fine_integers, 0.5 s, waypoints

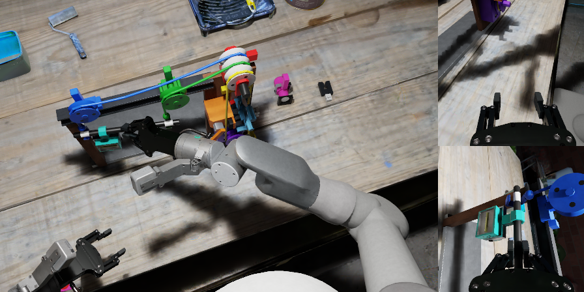R 532 104 268, 64 72 -27, 49 -10 87, 12. L 335 213 154, 34 -84 -42, -93 -36 -2, 48. Camera 119 34 1067, 37 -12 -92, -31 -95 0
53225,10355,26789,13125,19838,17896,1154,33474,21255,15365,18385,-12689,11945,4760

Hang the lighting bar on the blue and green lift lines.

53914,10368,25924,13114,19851,17912,0,33455,21240,15366,18391,-12685,11945,4778
